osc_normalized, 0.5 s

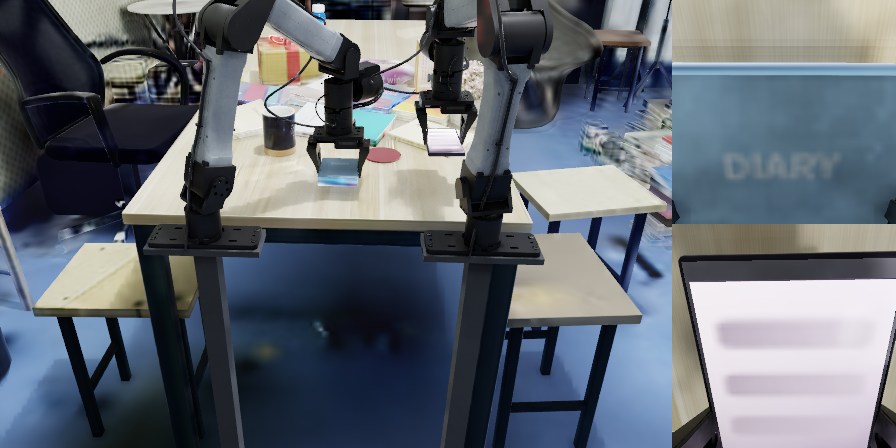R 233 -198 120, 0 -2 -100, 1 -100 2, 72. L 221 14 46, -3 -1 -100, -3 -100 1, 81. Camera -930 -32 580, 87 4 -50, 5 -100 0

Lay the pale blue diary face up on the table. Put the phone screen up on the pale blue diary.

[-0.004, 0.033, 0.008, 0.001, -0.009, 0.011, -0.18, 0.003, 0.003, -0.105, -0.003, -0.001, -0.008, -0.34]
